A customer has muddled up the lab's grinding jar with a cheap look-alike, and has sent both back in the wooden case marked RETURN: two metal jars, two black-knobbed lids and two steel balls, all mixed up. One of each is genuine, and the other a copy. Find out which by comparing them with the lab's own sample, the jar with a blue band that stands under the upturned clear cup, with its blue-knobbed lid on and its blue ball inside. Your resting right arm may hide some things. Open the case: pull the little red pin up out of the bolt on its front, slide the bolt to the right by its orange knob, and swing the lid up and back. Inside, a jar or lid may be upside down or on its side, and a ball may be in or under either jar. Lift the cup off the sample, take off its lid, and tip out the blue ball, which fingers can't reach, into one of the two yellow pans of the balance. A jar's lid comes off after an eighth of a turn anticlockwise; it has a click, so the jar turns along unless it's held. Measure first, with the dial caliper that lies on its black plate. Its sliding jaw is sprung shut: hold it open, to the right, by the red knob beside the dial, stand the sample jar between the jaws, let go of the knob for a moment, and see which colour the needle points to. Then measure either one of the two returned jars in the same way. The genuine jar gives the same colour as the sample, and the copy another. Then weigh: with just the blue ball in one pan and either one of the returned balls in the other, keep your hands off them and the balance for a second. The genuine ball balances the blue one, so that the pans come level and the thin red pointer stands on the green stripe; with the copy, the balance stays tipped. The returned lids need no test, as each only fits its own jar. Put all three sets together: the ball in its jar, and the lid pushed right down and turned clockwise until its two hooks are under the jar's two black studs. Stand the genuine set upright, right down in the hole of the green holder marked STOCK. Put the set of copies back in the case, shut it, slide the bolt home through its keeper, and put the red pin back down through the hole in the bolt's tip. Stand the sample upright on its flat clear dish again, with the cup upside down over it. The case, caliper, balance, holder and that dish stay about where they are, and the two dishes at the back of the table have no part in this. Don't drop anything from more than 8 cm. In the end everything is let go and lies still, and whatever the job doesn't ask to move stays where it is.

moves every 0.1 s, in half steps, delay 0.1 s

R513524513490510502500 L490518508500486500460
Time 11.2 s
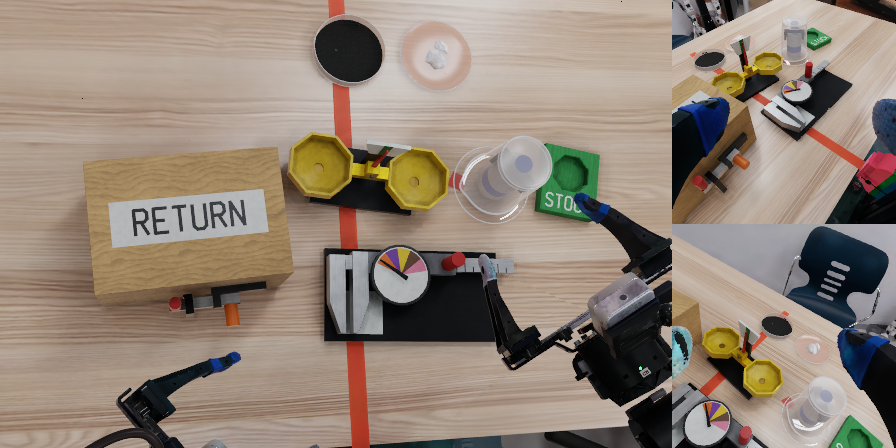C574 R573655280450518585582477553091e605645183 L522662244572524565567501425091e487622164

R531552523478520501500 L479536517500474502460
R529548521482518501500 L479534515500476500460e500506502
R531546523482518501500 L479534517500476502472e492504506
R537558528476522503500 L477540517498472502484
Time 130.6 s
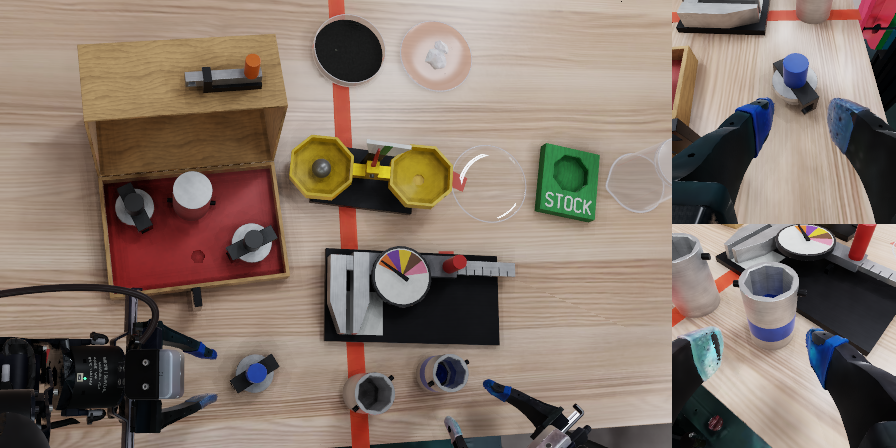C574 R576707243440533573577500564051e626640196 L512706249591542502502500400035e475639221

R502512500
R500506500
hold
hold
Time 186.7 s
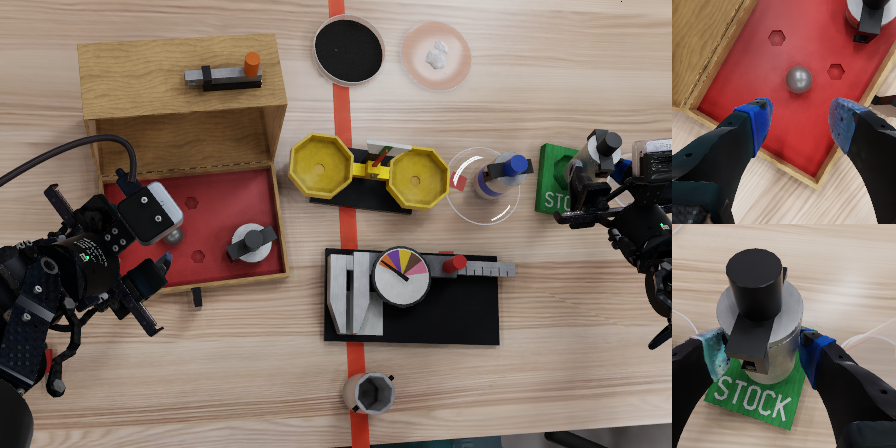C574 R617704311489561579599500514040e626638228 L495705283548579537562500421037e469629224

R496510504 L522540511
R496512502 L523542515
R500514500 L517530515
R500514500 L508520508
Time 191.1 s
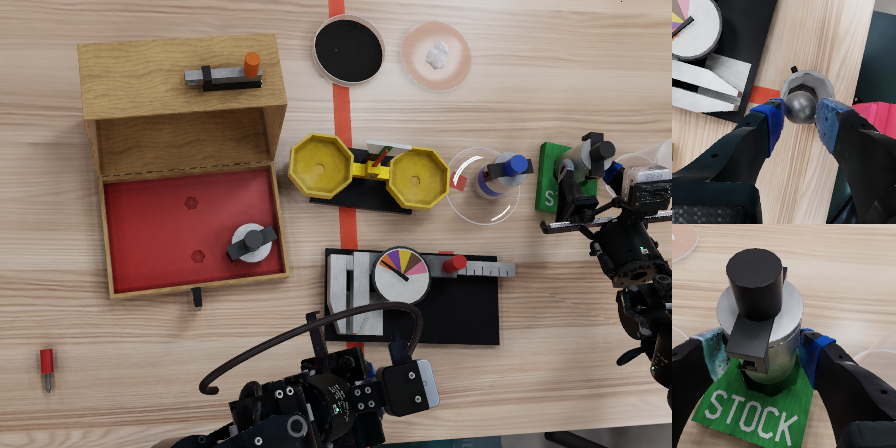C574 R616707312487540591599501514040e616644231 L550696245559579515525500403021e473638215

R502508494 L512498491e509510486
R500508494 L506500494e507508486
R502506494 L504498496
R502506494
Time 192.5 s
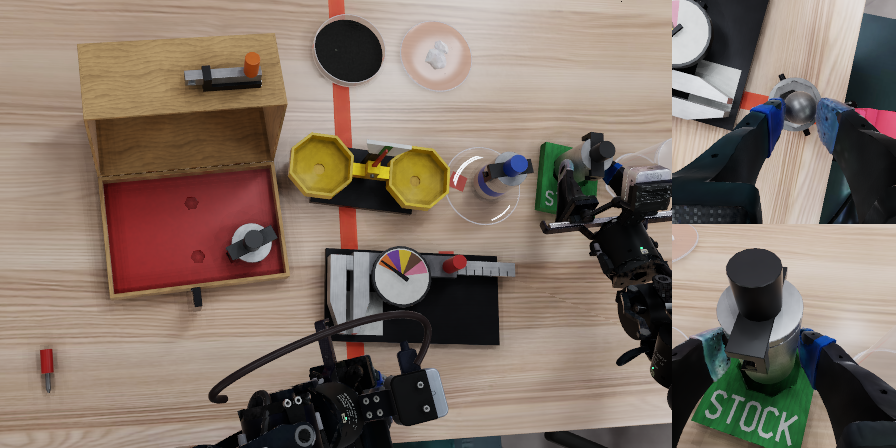C574 R616707312487540591599501514040e616644231 L552696244560579515524500403021e475640214

R502506494
R502494494 L502508502
R500484494 L504516506
R498476496 L502518504
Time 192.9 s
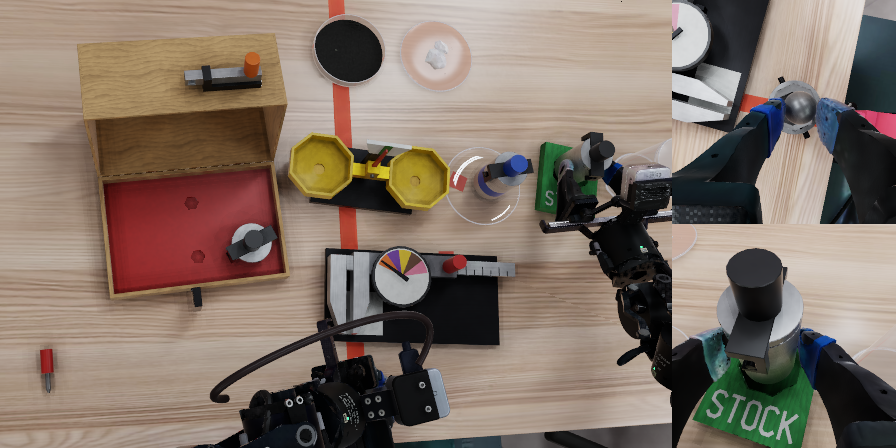C574 R616708311488543589599500514040e618644230 L553697244560578515524500403021e475640214

R498458508508500504490 L498516502
R495456518500512504490 L498508502500500502515
R497464520488524501490 L498506500500500502515
R489464522484526503490 L498504500500500500512
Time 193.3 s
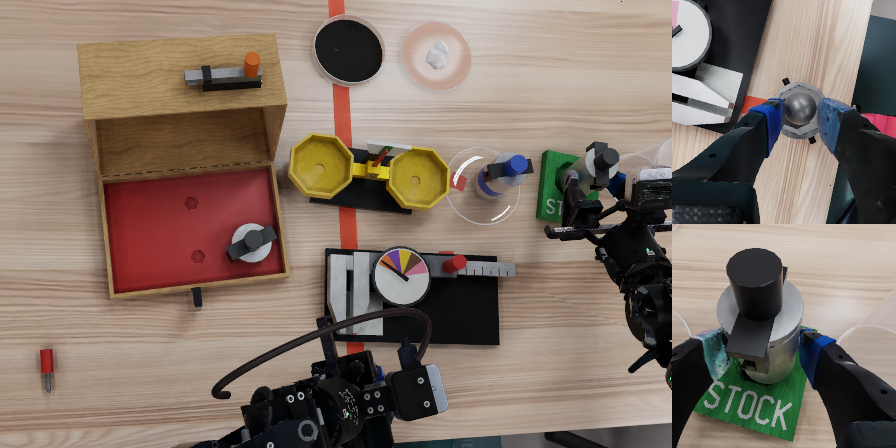C574 R617707309492551586600499510040e623642226 L553699245560578515525500403022e476641214

R489462524484526503490 L498504500
R493472526498514504490 L496504500
R495484528510502502490 L496504500
R497490520510500500490 L484476497
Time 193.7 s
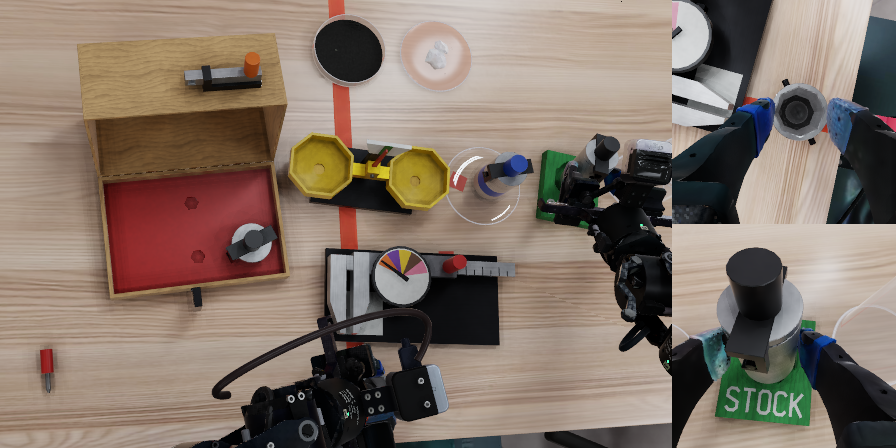C574 R617706309506564577600499493040e624641227 L553699245560578515524500403034e476641214

R493484518510498502490 L474448493
R493478522512498503490 L482456497
R495476522512498503490 L477486525500496498500
R493476522512498503490 L460506546500492500500
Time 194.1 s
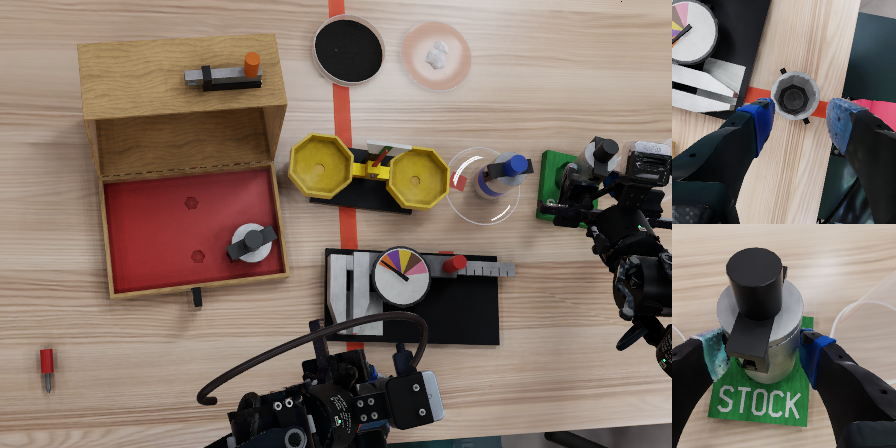C574 R617707309507564576600499493040e623641227 L550693243561578514524499403034e472637213

R493476520512498503490 L447510558502490504500e490488500
R497484514508500500490 L449508558502492502500e494492500
R498490508 L449508560500490500500
R498494506 L447512554500490502500
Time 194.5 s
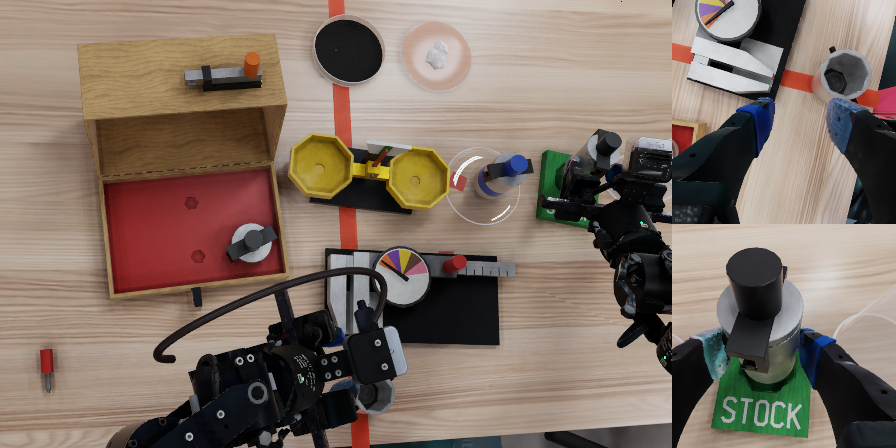C574 R617705311506562579600499493040e623641227 L541694253559579517528499404034e471635214

R498496504 L449508560502490500500
L449508558500490500500
L449508558502488502500
L449508558502490500500
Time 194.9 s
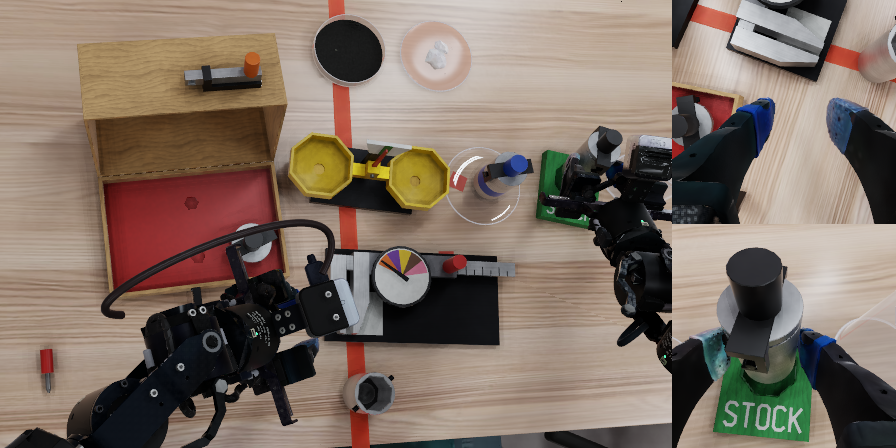C574 R617705311506561579600499493040e623641227 L533697262558579519533498405034e470634215

L451508556502490500500
L453506556502490500500
L476500535
L479500531502494500500e497488522
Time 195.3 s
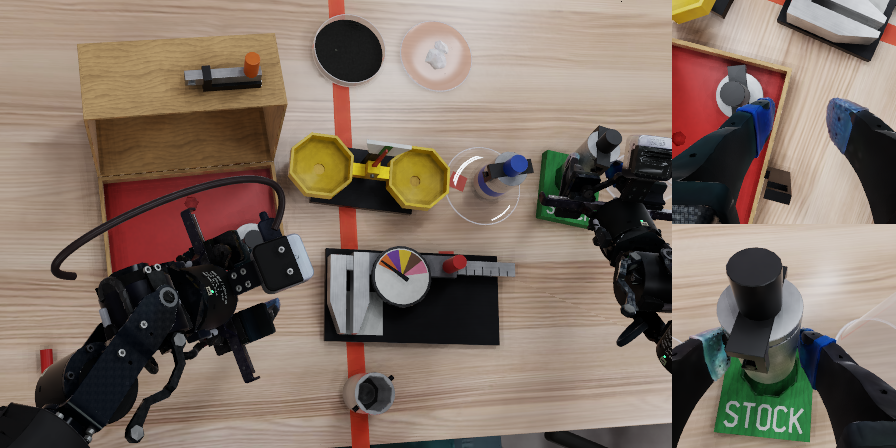C574 R617704312506561579600499493040e623641228 L523699272557579522538499407034e470634218

L481500529e497486524
L475502529500494502500
L475502525500494502500
L485500519
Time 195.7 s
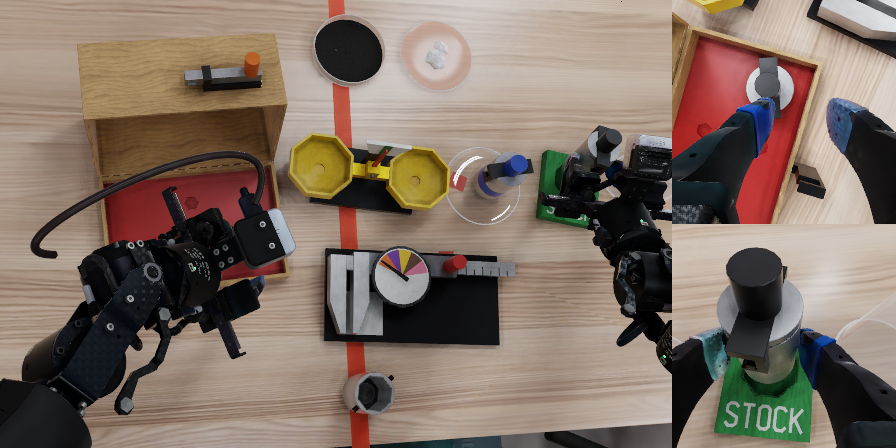C574 R617704312506561579600499493040e623641228 L519700278555579525541500409034e470632222

L491500518
L493500516502498498500
L489500514e497486516
L489500514e495484520
